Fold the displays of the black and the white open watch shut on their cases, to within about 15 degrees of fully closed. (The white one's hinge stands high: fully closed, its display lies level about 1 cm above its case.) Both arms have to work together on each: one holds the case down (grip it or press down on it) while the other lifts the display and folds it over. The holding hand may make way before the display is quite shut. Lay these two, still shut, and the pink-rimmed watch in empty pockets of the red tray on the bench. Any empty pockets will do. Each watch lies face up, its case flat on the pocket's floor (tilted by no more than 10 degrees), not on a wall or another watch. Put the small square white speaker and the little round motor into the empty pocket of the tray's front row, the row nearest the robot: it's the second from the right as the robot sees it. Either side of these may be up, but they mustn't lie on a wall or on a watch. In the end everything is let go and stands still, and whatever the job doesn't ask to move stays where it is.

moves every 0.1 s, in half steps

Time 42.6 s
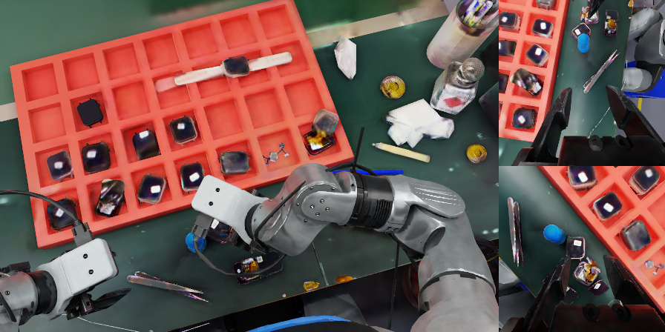C572 R494665282461589522543497590046e554624275 L459657261554581523542498409048e435614204

R490504472494500502500
R490504472494500502500e493520485
R493504475494500502500e494520487
R497502480494498502500
R500502487
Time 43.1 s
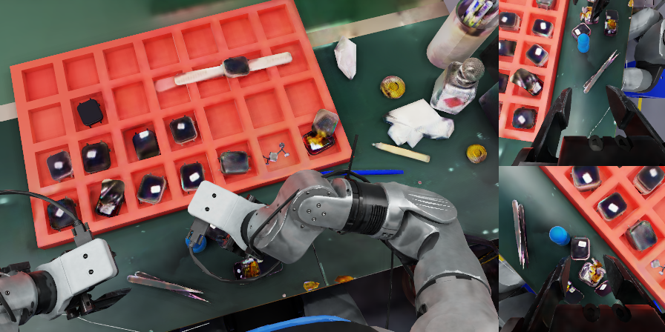C572 R493665281460589522544497590046e552626274 L459657261554581523542498409048e435614204

R499502483494496502500
R499502483494498502500
R498502484
R497500487
R497500490
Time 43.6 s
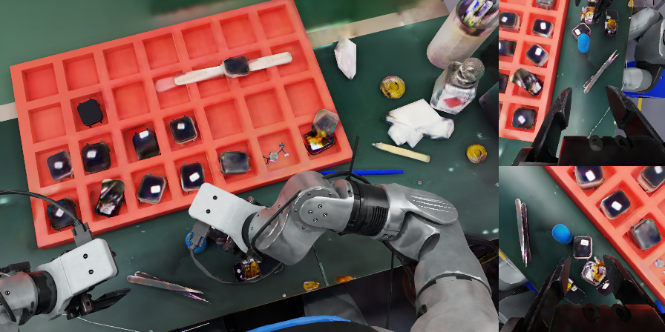C572 R493666279460589520544499590046e553627273 L459657261554581523542498409048e435614204

R498500494
hold
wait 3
R497512500500498500500
R494524499
R495528504503498498500
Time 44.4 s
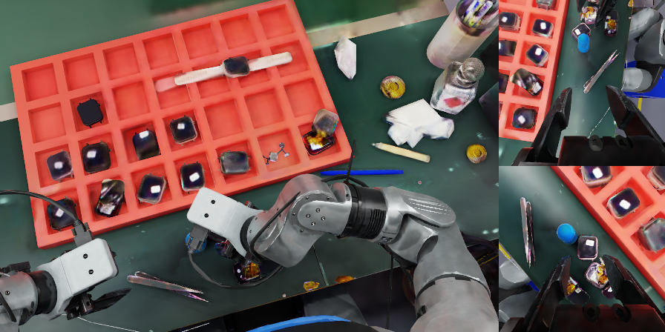C572 R492667278458589518542502591046e552628273 L459657261554581523542498409048e435614204

R496528508
R496528508
R498520507
R498518507
R497516505
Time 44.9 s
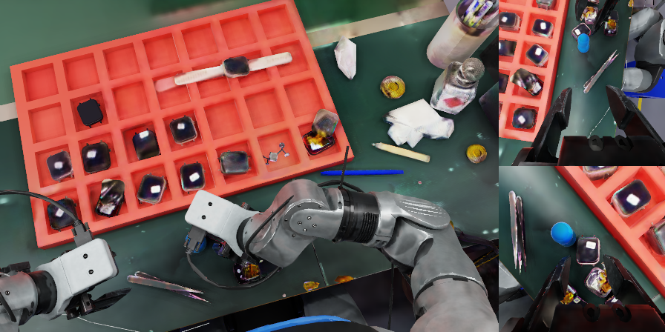C572 R491672278459589518542501591046e551629272 L459657261554581523542498409048e435614204

R498516507
R498514507
R499510506
R501506504
R501504504502498499481
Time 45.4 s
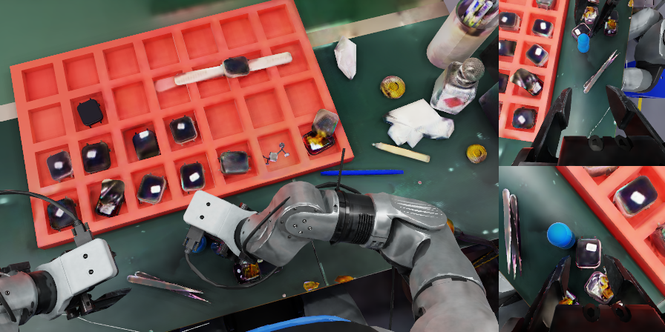C572 R490674279459589518542500591046e551629271 L459657261554581523542498409048e435614204

R502502503502498499481
R504502505502500499489
R501502504502500499491
R501502504502500499491
R502502503502500499491
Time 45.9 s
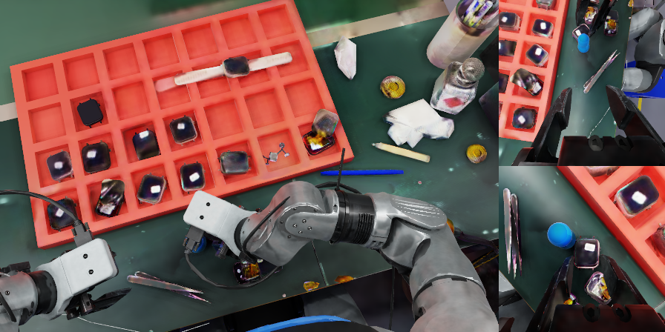C572 R490674279459590518542501591037e551629272 L459657261554581523542498409048e435614204

R503500508
R502498509
R503496510
R503494513
R503490510
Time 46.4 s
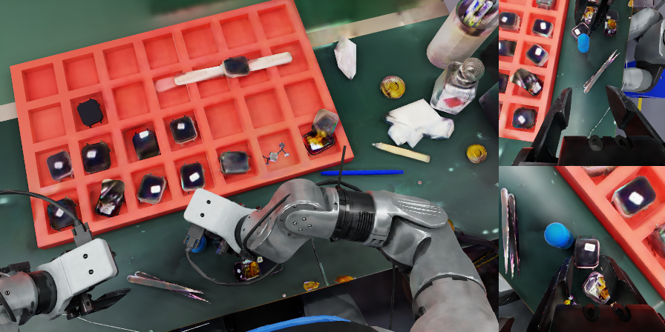C572 R490674280460590518541500591037e551628272 L459657261554581523542498409048e435614204

R500484510
R501476504
R498466501
R499462498
R499468498
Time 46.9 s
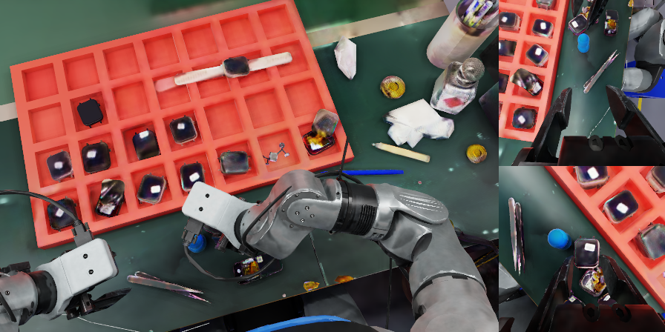C572 R490669281460590519542499591037e550627273 L459657261554581523542498409048e435614204

R499480498
R500488500
R498492501
R498494501
R498494501e499506496
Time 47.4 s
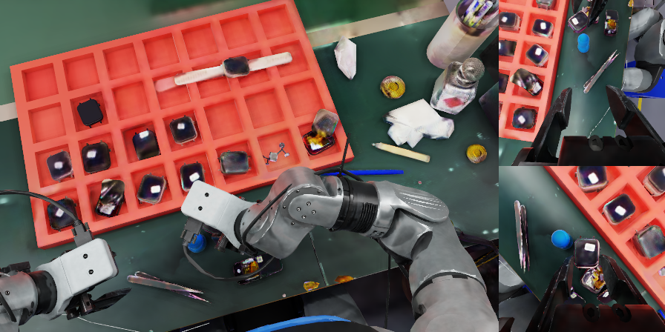C572 R490667281460590519542500591037e550627274 L459657261554581523542498409048e435614204

R498496501
hold
hold
hold
R504496512500506500490 L510502500
R509492521500512500490 L520504499
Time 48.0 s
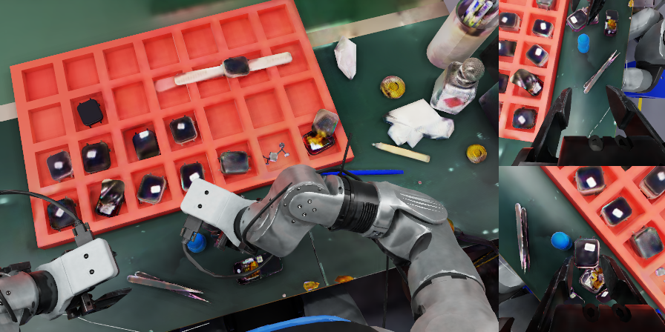C572 R490666282460589520543499590037e550627274 L459657261553581523542499409048e435614204

R511488527500516500490 L528504500502500496500
R512486528498516501490 L531506501
R506490521498512501490 L521504501
R506492523498512501490 L520504499500500497500
R505494526498514501490 L520504499502500496500
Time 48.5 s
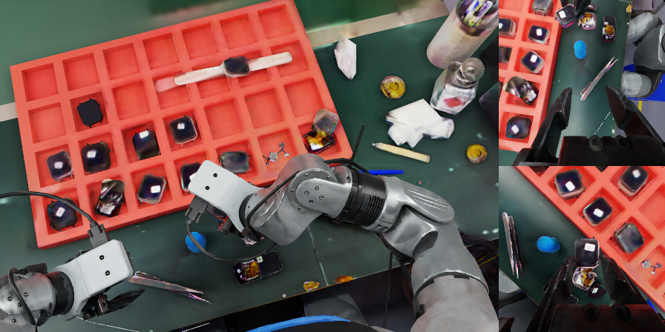C572 R493665287462590523552500586037e551626274 L464658261555580524542499409048e435615204

R509494531498516501490 L524504501
R510494535500518500490 L524504501502500496500
R510494535500518500490 L523504500
R508494529500514500490e498504497 L520504499502498496500
R509494531500514503490e498506497 L520504499
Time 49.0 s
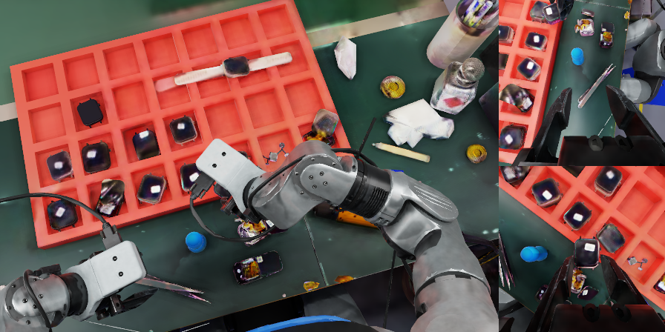C572 R495664293465590527561500579037e552625275 L468658262556579526543499410048e436617204

R510496533501516502490 L523504500
R516500536502518499490 L524506499500500497500
R516502536500518500490 L524506499502500496500
R514500537500518500490 L524506499
R511498537500516500490 L522504498502500496500
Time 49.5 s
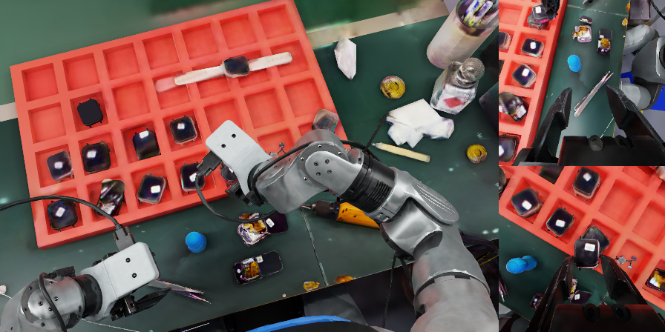C572 R498664299468590530569500572036e552626275 L472659262558577527543499410048e436619204

R510496535502516499490 L522504498
R511496537503516500490 L520506499
R513496538503518500490 L523506500500502497500
R514496540503518500490e490502500 L523506500
R512496541501518502490e488502502 L524506499502500496500
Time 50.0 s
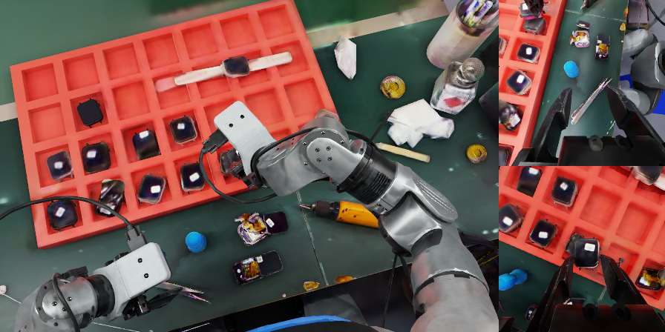C572 R500664307472590534578500562036e551625275 L476660262559576528543499410048e437621205

R513498536500516500490 L523506497
R517500535500516497490 L522504498
R510496535502516499490 L522506498500500497500
R509494537503516500490 L524506499
R509496537501516502490 L524506499502502496500
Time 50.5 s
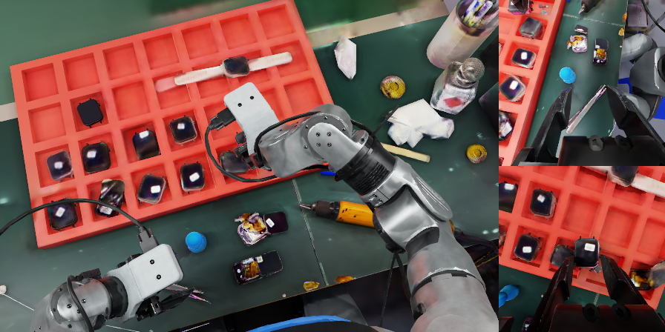C572 R503664313477590537585500553036e550624276 L480661262561574529544498410048e438623205

R510496535501516502490 L524504499
R510496535503516500490 L524504499502502496500
R510496535503516500490 L524504499
R510494538503516500490 L524506499502500496500
R510494538501516502490 L524504499
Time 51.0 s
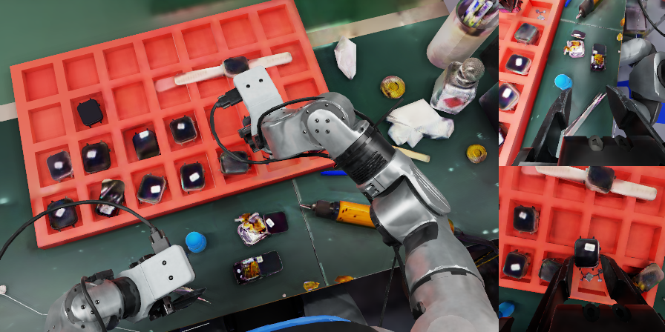C572 R506664320482590540591500542036e548622278 L484662262562573530545498410048e439625206

R510494538501516502490 L526504497
R511496537503516500490 L526504497503502498500
R510496535503516500490 L525504496
R509496531502514499490 L529506498502502496500
R507494528502512499490 L536508497502502493500
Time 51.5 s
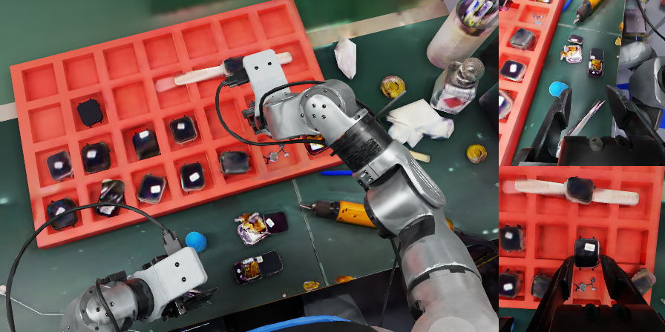C572 R508665327486590541595500532036e546619279 L489663262563571531545499411048e441627206

R505496526503510500490 L539510497502500493500
R503496520503506500490 L528506496e504506505
R501496514 L526506495e502504506
R500494510 L529506495502502496500
R499494508 L535508493499502493500
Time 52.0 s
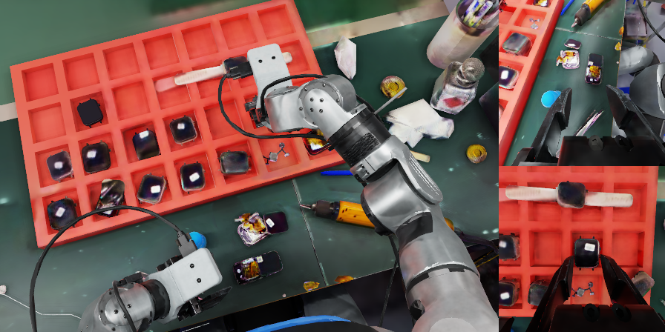C572 R509665329488590541596500528036e545618280 L493664262564569533546499411048e442630207

R498494507 L526506495
R499496508 L520506497502502496500
R499496508 L520506497
R499500506 L523506497
R498502504 L525506496
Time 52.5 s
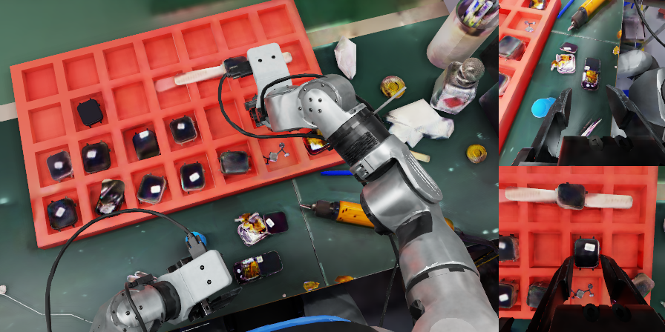C572 R509666329488590542596500528036e545618280 L497666262566568533546499411048e444631208

R498502504 L522506495502502496500
R498502504 L516504495
R500504503 L512500496
R500506503 L512498496
R500508503 L512498496
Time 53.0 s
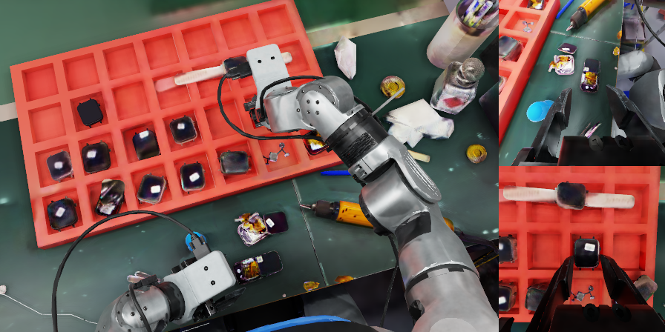C572 R509667330488590542596500528036e545618280 L498667262566567533546499411048e444632207

R501508502 L512498496
R501508502 L508498497
R500510500 L506498498
R501514502 L504498499
R503512500
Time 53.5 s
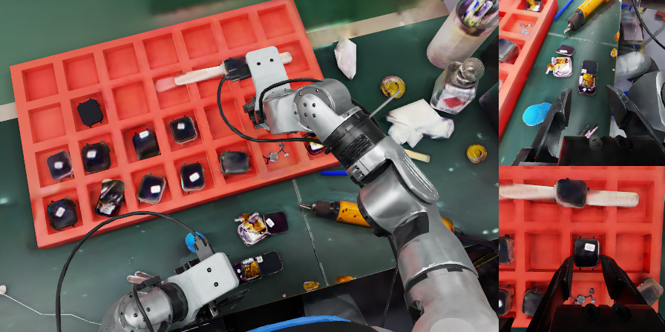C572 R509668330487590542596500528036e544618280 L499667261567567533545499411048e444632208

R503512500
R501512502
R501510502 Le492494506
R503508500 Le492494506
R501504502
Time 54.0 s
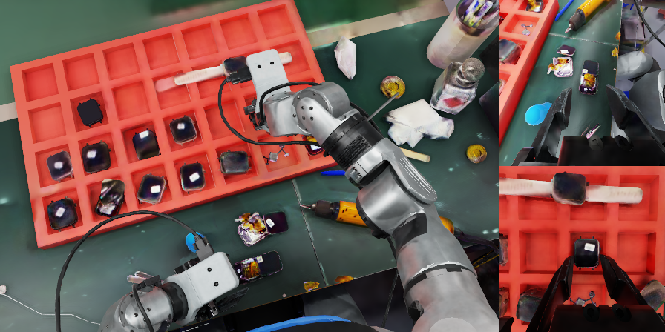C572 R509670330488590542596500528036e544619280 L499667262566567533545500411048e444632208

R500504500502500499514
hold
hold
R500502500500500500496
hold
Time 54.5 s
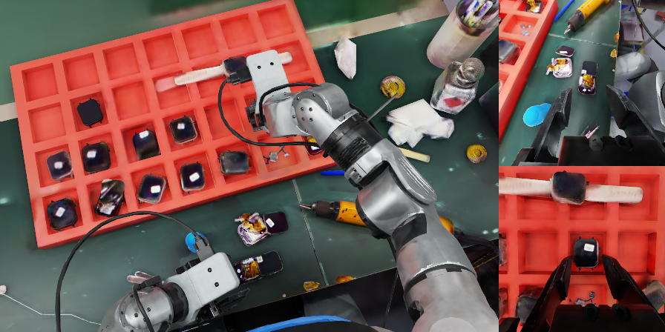C572 R509670330488590543596500528041e544619280 L499666261567566533545499411048e444632208

hold
hold
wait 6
R500488500 L503508500
R499476498 L506518501
R499466498 L507524502
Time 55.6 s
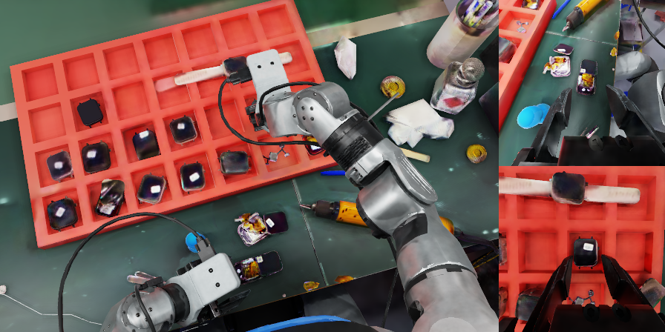C572 R509669330489590543596499528040e544619280 L500668261567567532545498411048e444632208

R496468495 L508526507
R497472492 L508524507
R496478482502490506505 L507520505
R499484473502482506505 L505516503
R496484475502482506500 L505510503
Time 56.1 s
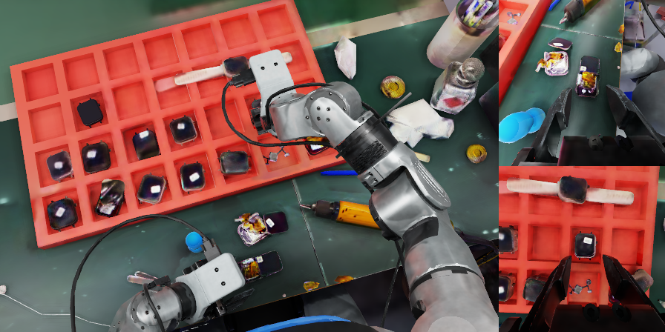C572 R510665326485589543594500533044e549620279 L501673262567567532545498411048e445634209

R490484475503480508500 L504506505
R495490471503478508500 L504504505
R497492467503476508500 L502504503
R493490465502476509500 L502504503
R493492465502476509500 L502502503
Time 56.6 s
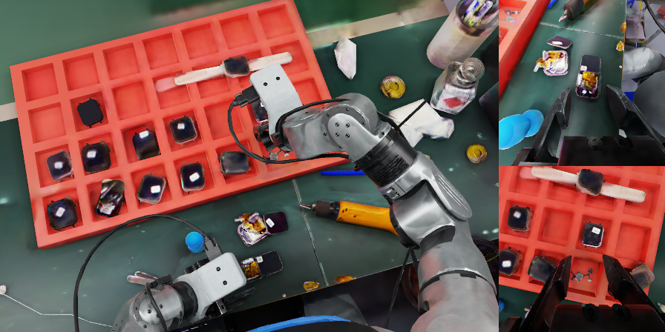C572 R510664321476588542589502546044e554622277 L501674262567567532545498411048e446634209

R494494464502476509500
R494494464503476508500
R498494468505478506500
R499494470505478506500 L502498503501500502478
R499494470505478506500 L501498502501500502478
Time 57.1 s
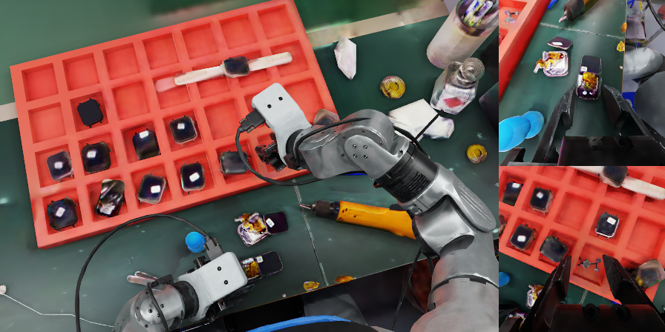C572 R510664313464585537578506562044e562623273 L501674262567567533545499411038e446635209

R500494467505476506500 L500500500500500500487
R499496470504478505500 L502500499500500500490
R499496470503480508500 L502500499500500500490
R499496470503480508500 L500500500500500500490
R501496469503478508500
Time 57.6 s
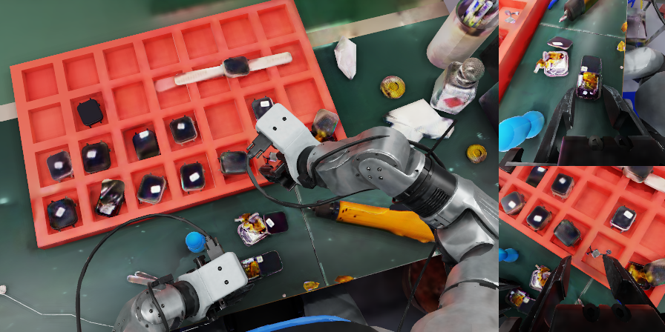C572 R510664305455583532566508574044e568623270 L501674262567567533545499411037e446635209

R498494471505478506500
R499496470505478506500 L499498496
R499496470505478506500 L498498494500504500490
R501496469503478508500 L497498492500506500490
R500496472503480508500 L495498494500506500490
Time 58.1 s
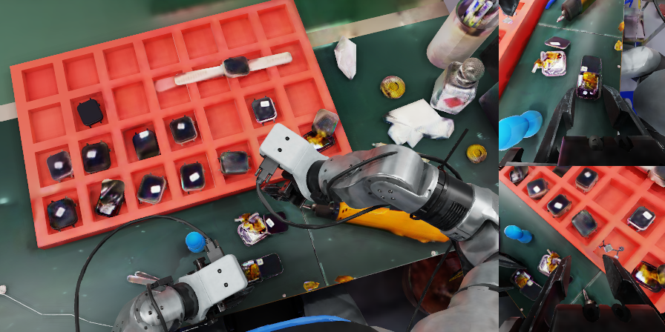C572 R510663298446581525552509585044e573621268 L501674261567567532544499410037e446634209

R500496472503480508500e519500482 L492500493500506500490
R499496470506478508500e518500481 L492502493
R502496470506478508500 L491504492500506500490
R501492476508480507500 L492504493
R500496472505480506500 L493502498
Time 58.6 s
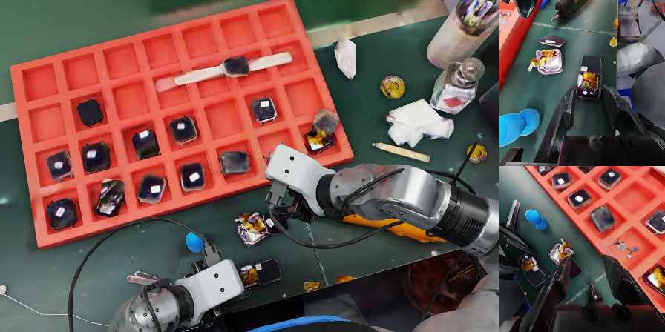C572 R510663291439578517537509592044e577620264 L501674260569566529540499408037e445633208

R498496468503478508500 L494500499
R500498467503478508500 L494502499
R500498472505480506500 L496500501
R502498470505480506500 L496500501
R502498468505478506500 L496500501
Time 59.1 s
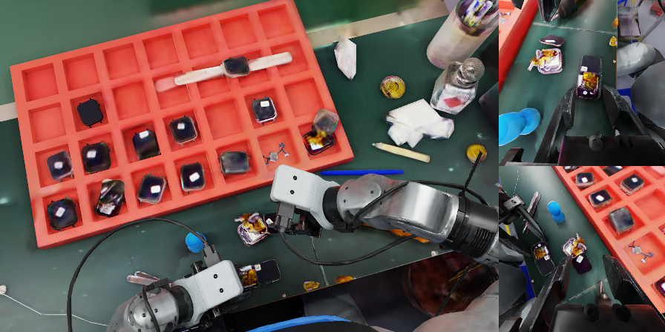C572 R511663284434574509522508597044e580618262 L500674260569566529540499408037e444633208

R503498465503476508500
R501498469502478506500
R501500469502480506500
R501502466504478505500
R503504465505478506500
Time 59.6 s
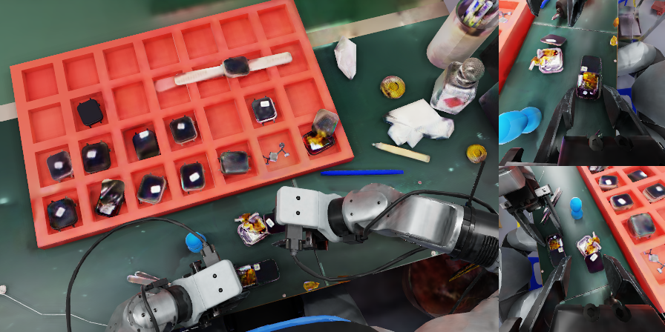C572 R511663278430572499506507600044e582616260 L500674260569567529540499408037e444632208

R502502468505480506500
R503502478501486504500
R502502480501488504500
R502506480501488504500
R505508481502488503500
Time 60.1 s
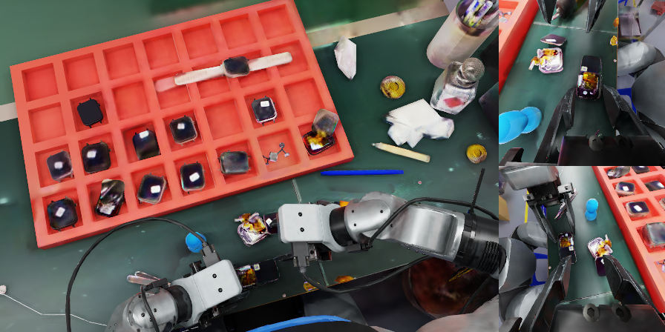C572 R510663273428569492494505600044e583616259 L500674260569567529540499408037e444632208

R505508481501488502500
R505508481501488502500
R506508482501490502500
R506506488500494500500
R504506489498494501500
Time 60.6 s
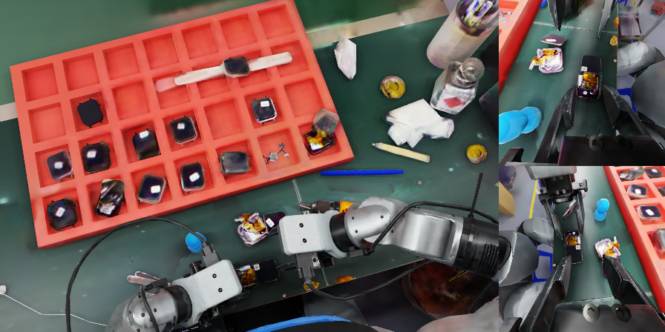C572 R511664269428568487484503599044e583616258 L500674260569567529540499408037e444632208

R504508489498494501500
R504508489501494502500
R503508488500494503500
R503508488500492503500
R503508488498492501500
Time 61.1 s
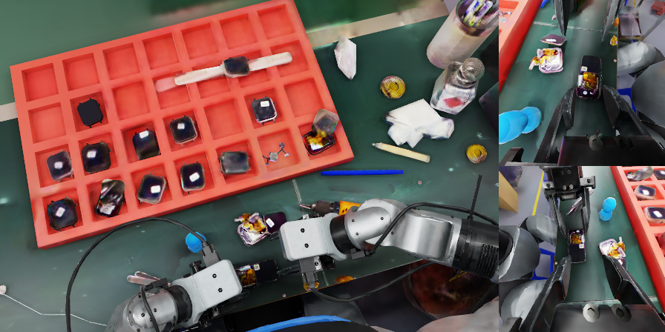C572 R511666268428567484480502598044e583617258 L500674260569567529540499408037e444632208

R503508485498492501500
R502508486500494503500
R500506487500494503500
R502508486500494503500
R503508485498492501500
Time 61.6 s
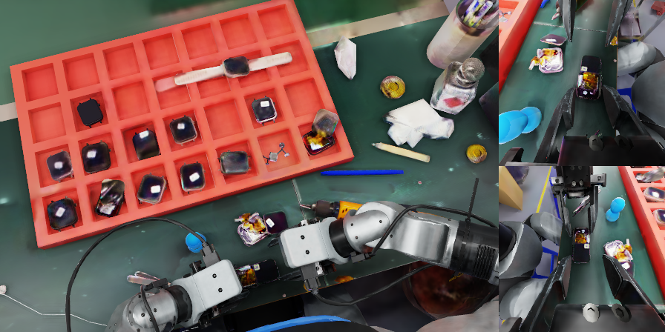C572 R511667265428566479473501596044e583617258 L500674260569567529540499408037e444632208

R504506489
R504504492
R502502496
R502502496
hold
hold
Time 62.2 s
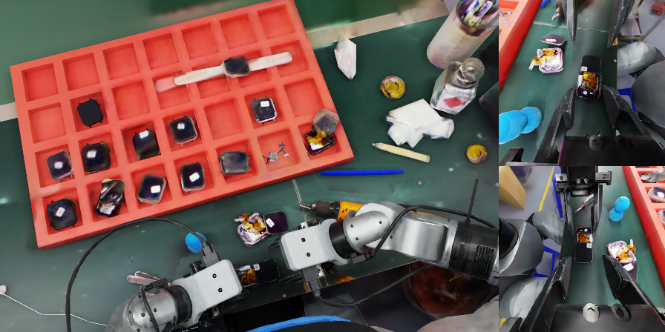C572 R511668264428566478471501596044e583618258 L500674260569567529540499408037e444632208

hold
hold
hold
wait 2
R499508498
R498516497503498500500
